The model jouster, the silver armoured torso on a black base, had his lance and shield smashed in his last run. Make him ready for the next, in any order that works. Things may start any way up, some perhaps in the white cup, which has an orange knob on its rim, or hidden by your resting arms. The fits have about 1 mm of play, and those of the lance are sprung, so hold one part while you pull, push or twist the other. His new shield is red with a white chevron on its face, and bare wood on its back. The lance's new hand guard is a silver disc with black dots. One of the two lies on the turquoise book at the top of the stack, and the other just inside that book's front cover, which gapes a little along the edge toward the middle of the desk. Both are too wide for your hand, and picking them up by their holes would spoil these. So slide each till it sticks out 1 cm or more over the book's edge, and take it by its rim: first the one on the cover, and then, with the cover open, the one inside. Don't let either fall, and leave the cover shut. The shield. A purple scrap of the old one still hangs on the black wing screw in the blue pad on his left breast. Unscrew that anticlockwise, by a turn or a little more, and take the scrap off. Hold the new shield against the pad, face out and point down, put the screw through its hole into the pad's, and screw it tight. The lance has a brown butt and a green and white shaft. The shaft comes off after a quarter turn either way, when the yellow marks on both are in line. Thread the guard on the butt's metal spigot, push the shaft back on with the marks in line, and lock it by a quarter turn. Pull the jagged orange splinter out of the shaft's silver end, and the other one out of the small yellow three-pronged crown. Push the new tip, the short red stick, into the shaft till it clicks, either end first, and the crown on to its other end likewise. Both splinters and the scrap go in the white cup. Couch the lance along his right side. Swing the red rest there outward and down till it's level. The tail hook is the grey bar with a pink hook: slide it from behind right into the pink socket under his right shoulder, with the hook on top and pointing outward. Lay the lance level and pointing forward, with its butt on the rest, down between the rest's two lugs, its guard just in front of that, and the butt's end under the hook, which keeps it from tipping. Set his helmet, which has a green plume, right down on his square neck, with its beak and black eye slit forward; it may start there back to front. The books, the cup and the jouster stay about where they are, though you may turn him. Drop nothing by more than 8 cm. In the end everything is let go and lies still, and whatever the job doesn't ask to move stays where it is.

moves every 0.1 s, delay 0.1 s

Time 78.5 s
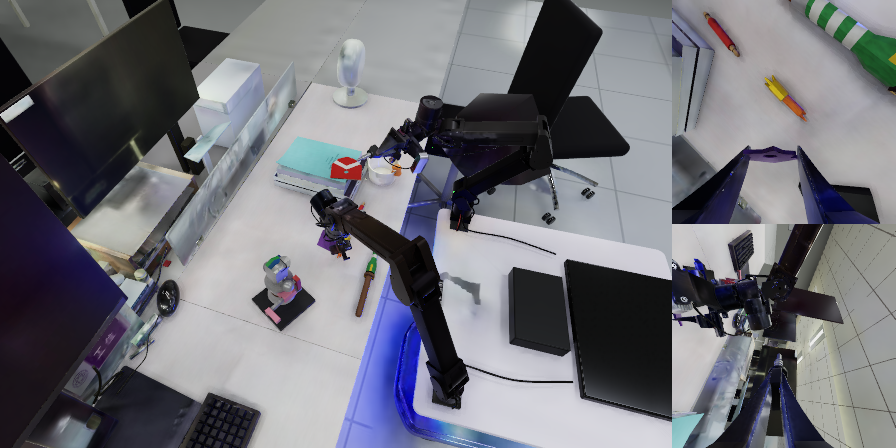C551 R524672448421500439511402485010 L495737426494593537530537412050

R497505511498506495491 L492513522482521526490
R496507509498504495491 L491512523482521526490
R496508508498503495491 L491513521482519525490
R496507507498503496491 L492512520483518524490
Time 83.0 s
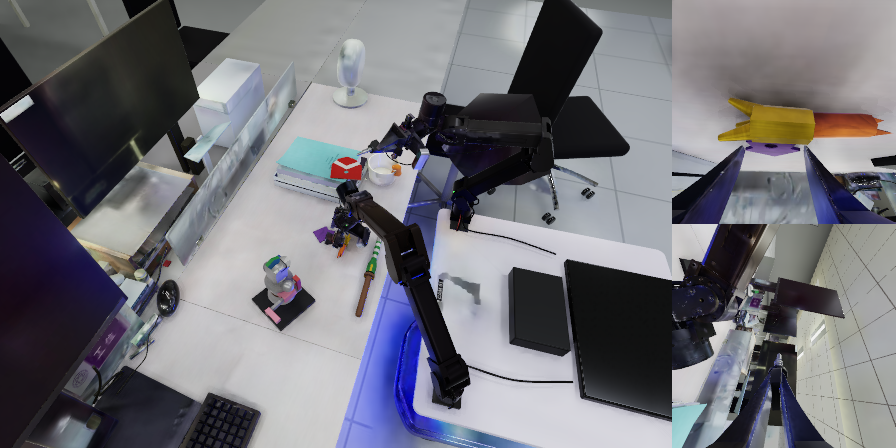C551 R525671450419501442510402485010 L492756441457589514474503403064

R496508506498503496491 L498497498
R496509506498503496491 L498498498
R496508506498503496491 L497497498
R496508507498503496491 L502487498
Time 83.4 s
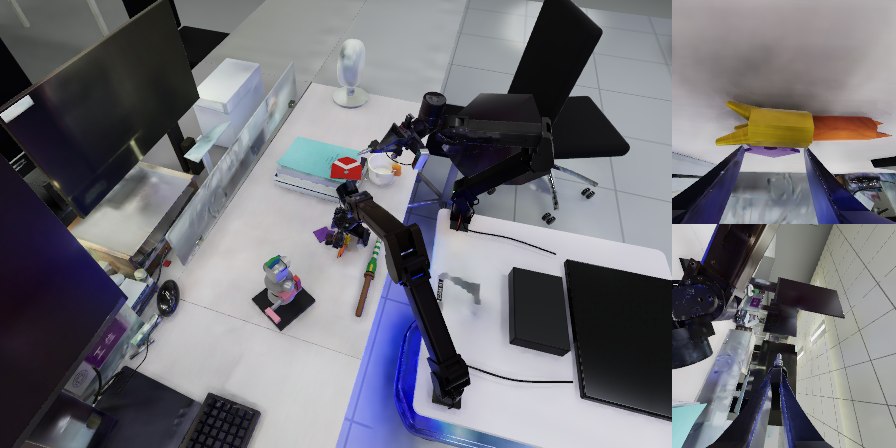C551 R525671450419501442510402485010 L492757441457589514474503403064

R496508507498503496491 L508478496
R497508506498503496491 L514469499504498504500
R497508506498503496491 L517466504510497505500
R496509507498503496491 L518472516520493507500
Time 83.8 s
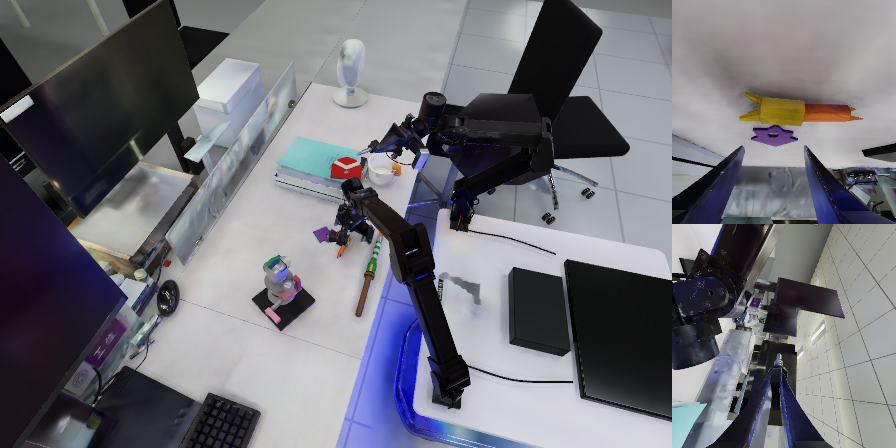C551 R525671450419501442510402485010 L495752440457589515474503404064

R496509507498503496491 L516477525529490509500
R496509506498503496491 L516479531535489509500
R496508506499503496491 L515477533537489508500
R496508507499503496491 L514473533538489506482
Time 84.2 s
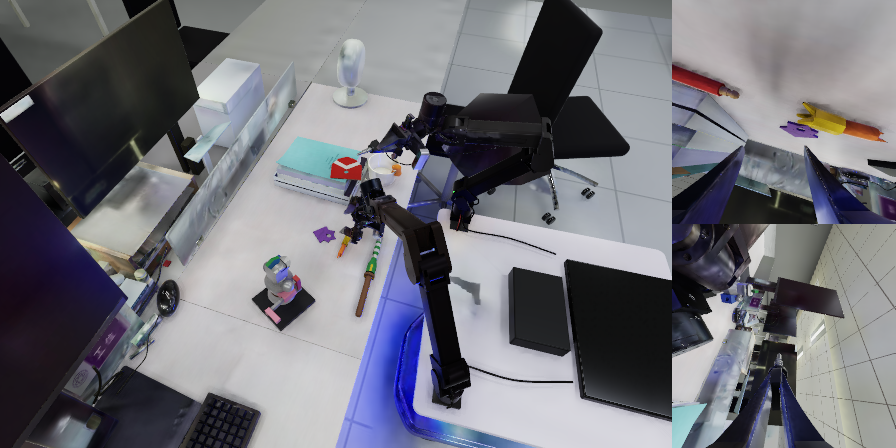C551 R525671450419500442510402485010 L504746448447576538481533407064

R496509507498503496491 L514473532539489504482
R496508506498502496491 L515473530539490502468
R496508506498502496491 L515473529540491501477
R497508505498502496491 L516475529539492499487
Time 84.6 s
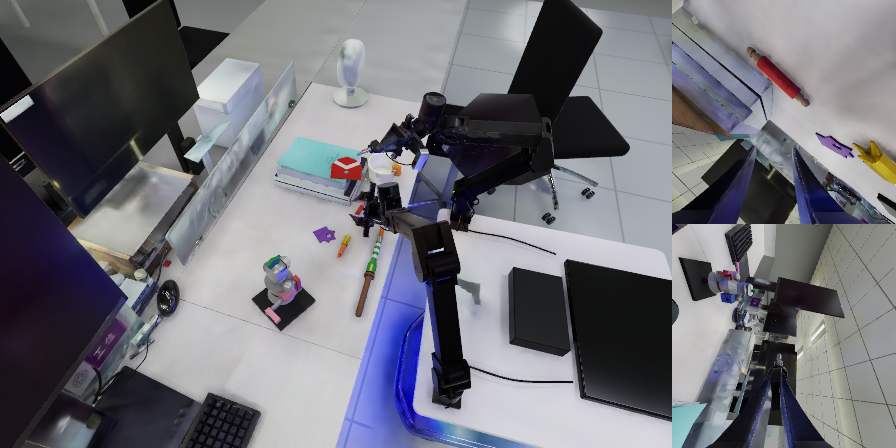C551 R524671450419501442510402485010 L511739460440552561487569429034

R497507505499502496491 L516479527538493497500
R497508506499502496491 L516479524537495496500
R497508506499503496491 L515479522536496495500
R497508505498502496491 L512480518531496495500
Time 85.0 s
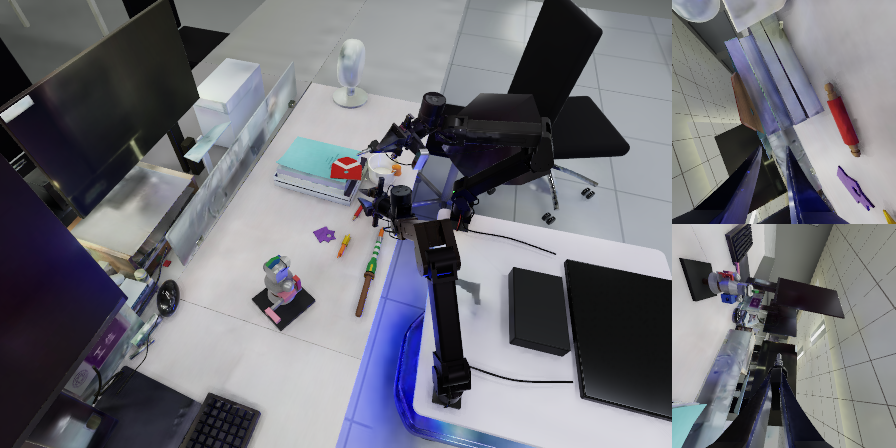C551 R524671450419501442510402485010 L518735470437525574493593463027

R497508506498503496491 L509481514526497495500
R497508506498503496491 L506484509519497496500
R496508506498503496491 L503487505514497497500
R496509506498503495491 L501491501509498499500
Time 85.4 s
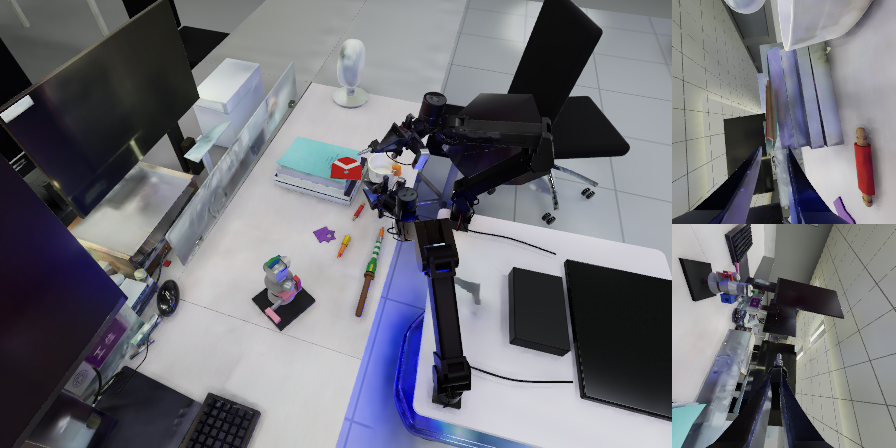C551 R525671450419500442510402485010 L521731476437508577498599488027

R496509507498503495491 L500493499506498499500
R496509507498503495491 L499494499504498499500
R496508506498503496491 L499495499503498499500
R496508506498503496491 L499495498503499499500
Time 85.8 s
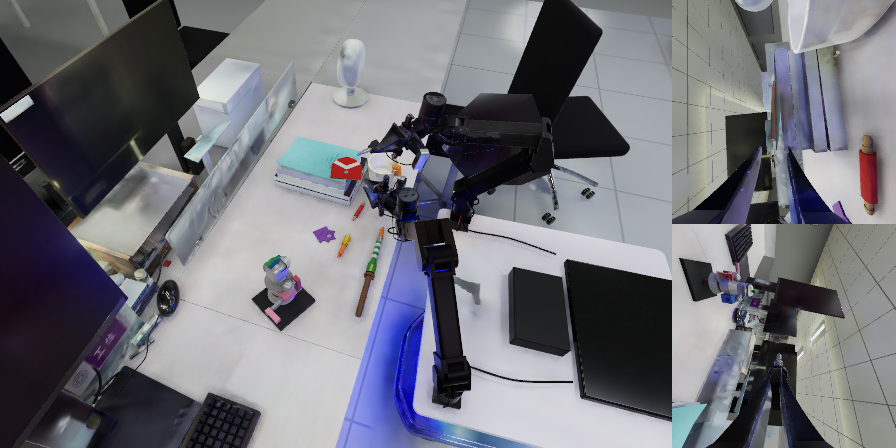C551 R525671450419501442510402485010 L521730476436505577499600492027

R496508507498503496491 L500496498
R496508507499503496491 L500496498
R496508506499503496491 L499495498
R496509506498502496491 L499496498
R496508507498503496491 L499495498
R497508506498502496491 L499495498
R497508505498502496491 L499496498
R497508505498502496491 L499495498
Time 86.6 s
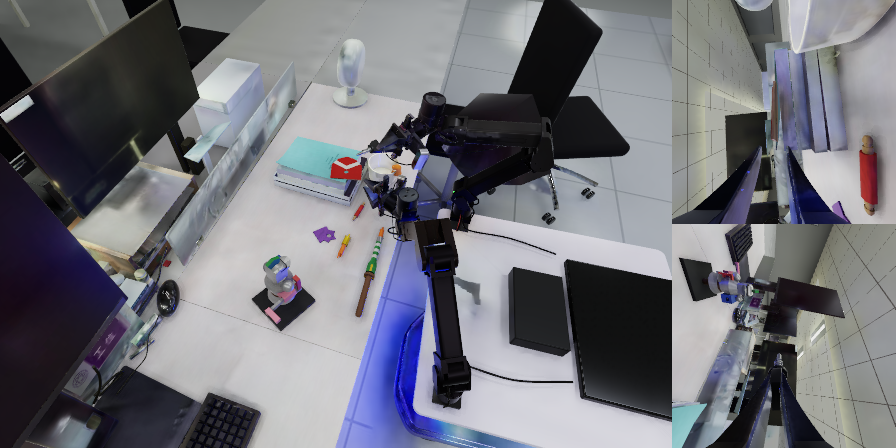C551 R524671450419501442510402485010 L521730476436505577499600492027

R497508506499503496491 L499495498
R497508506499503496491 L499495498
R497508506499503496491 L499495498
R496508506498503496491 L499496498
R496508506498503496491 L500495498
R496508507498503496491 L500496499
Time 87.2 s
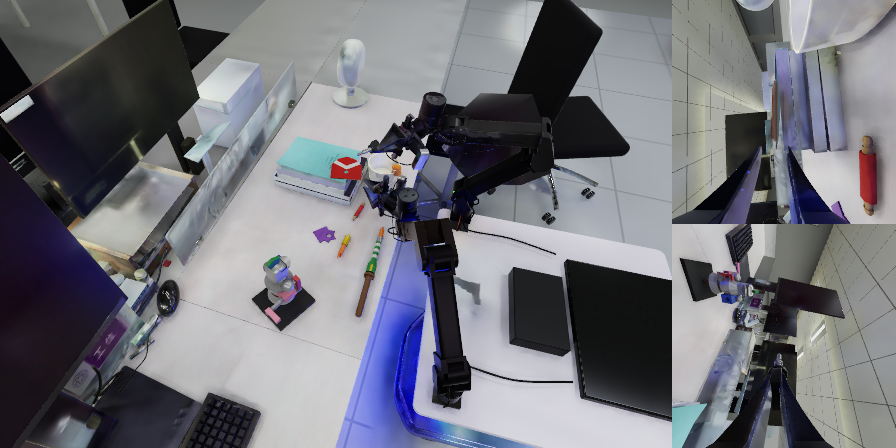C551 R525671450419501442510402485010 L521730476436505577499600493027

R496508507498503496491 L500496499
R496508506498503496491 L500496499
R496508506498503496491 L500496499
R496508507499503496491 L500496499
R496508507499503496491 L500496499
R497508506498502496491 L500496500
R497508506498502496491 L500497500
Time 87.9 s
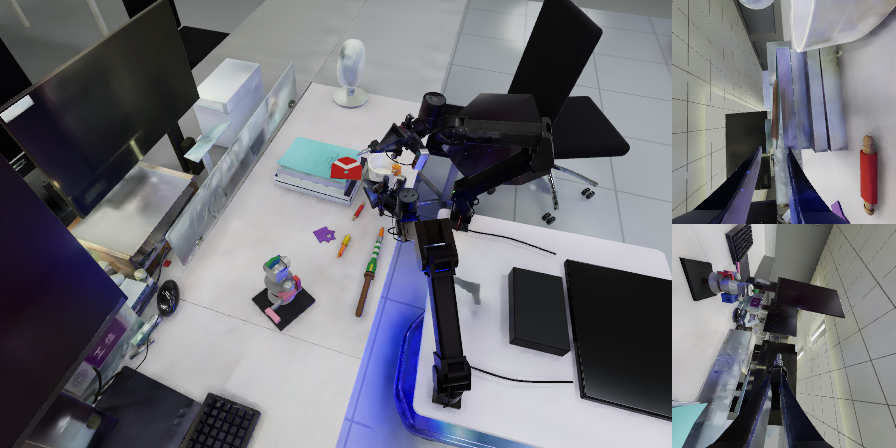C551 R524671450419501442510402485010 L521730476436504577499600494027

R497508505498502496491 L500498500
R497508505498502496491 L500498500
R496508506498503496491 L500498500
R496508506499503496491 L495497505501500501500
R496508506499503496491 L490497510502500502500
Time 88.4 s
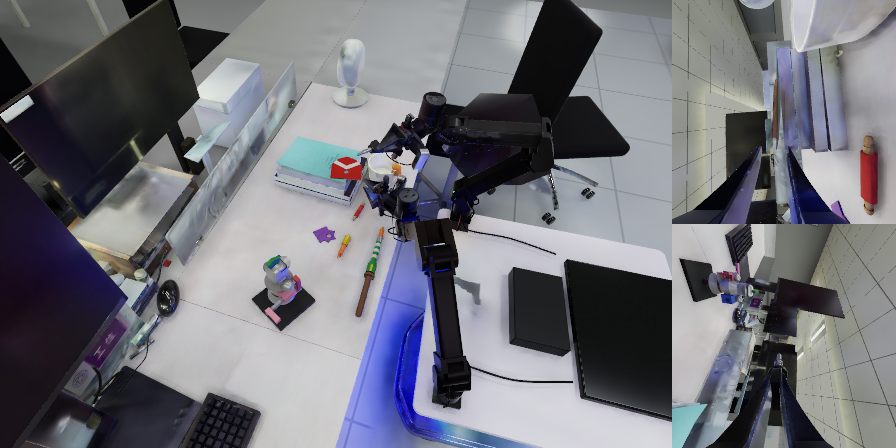C551 R525671450419501442510402485010 L521729476436504577499600495027

R496508507498503496491 L489500510
R496508507498503496491 L491506508500500501500
R497508506498503496491 L494505508
R497508506498503496491 L495504508
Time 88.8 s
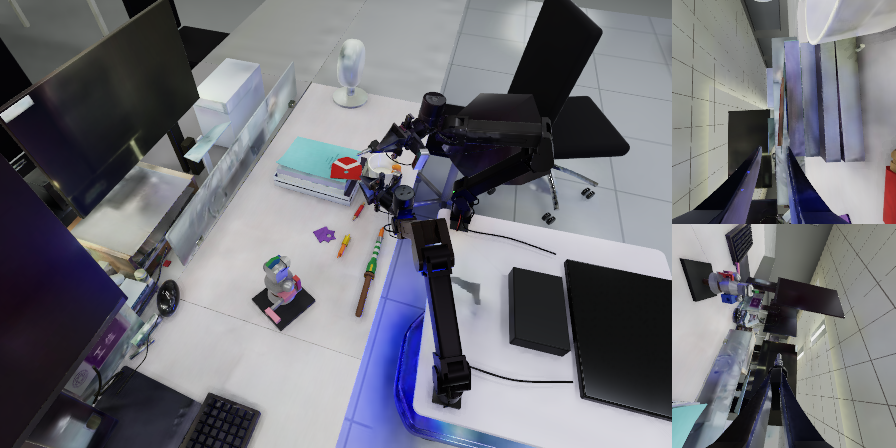C551 R525671450419501442510402485010 L518728479435500576498600498027

R496508506498503496491 L494504508
R496509507498503496491 L495505506
R496509507498503496491 L496506506
R496508506499503496491 L496506507
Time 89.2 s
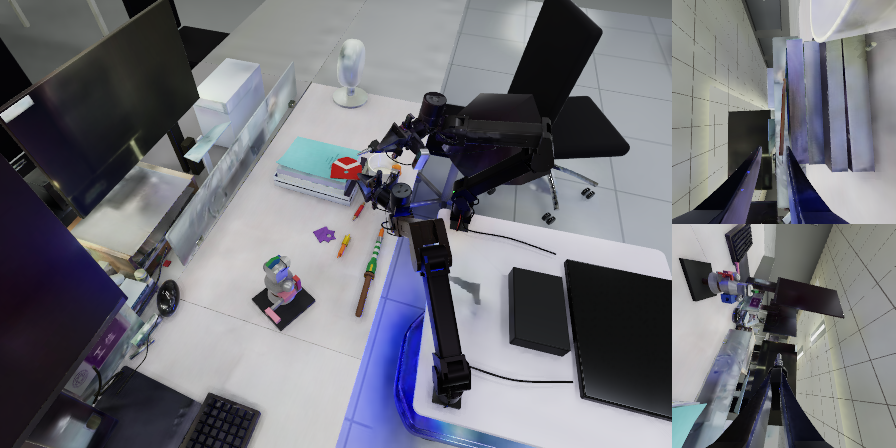C551 R525671450419501442510402485010 L516727481435500576498600499027

R496508506499503496491 L496505506
R496509507498503496491 L498505503
R496508507498503496491 L499505502
R496508506498503496491 L500505502499501501473
